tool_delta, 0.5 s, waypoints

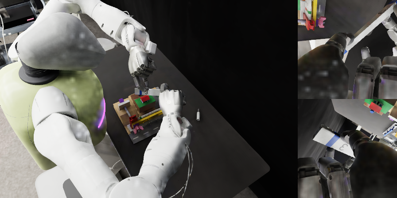R 79 704 562, 15 56 81, -1 82 -57, 24, tips -41 -76 199, -38 -108 198, -20 -74 103, 1 -77 96, 20 -84 87. L -6 691 588, 50 77 -39, -5 -42 -90, 25, tips -45 75 199, -42 109 198, -20 74 102, 0 76 96, 18 82 86. Camera 1023, 0 80 60, 100 0 0

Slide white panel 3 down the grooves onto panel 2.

R500500500500500500476i500500500 L501499513499500501503i500500500
